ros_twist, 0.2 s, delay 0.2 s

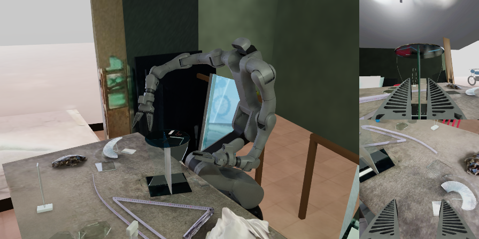R 581 -221 190, 35 40 -85, 74 -67 -1, 111. L 378 225 164, 96 -9 27, -9 -100 -1, 39. Camera 1006 1690 959, -32 -88 -34, -94 34 0

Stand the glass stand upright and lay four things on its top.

right_twist: {linear: {x: 0.019, y: -0.076, z: -0.061}, angular: {x: 0.00, y: 0.01, z: -0.02}}
right_gripper: {position: 0.112}
left_twist: {linear: {x: 0.000, y: 0.000, z: 0.000}, angular: {x: 0.00, y: 0.00, z: 0.00}}
left_gripper: {position: 0.040}
